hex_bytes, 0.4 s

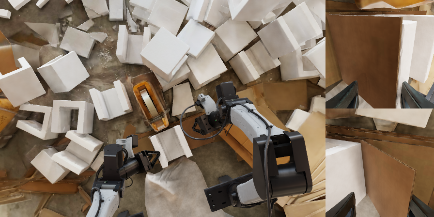R 144 894 4, -44 87 -22, 80 49 34, 54. L -37 859 -105, 69 66 29, 61 -75 25, 46. Camera 970, 0 100 8, 100 0 0

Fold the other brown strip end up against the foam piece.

81F60A797A368218578687FF8048027FC7FA7FB892
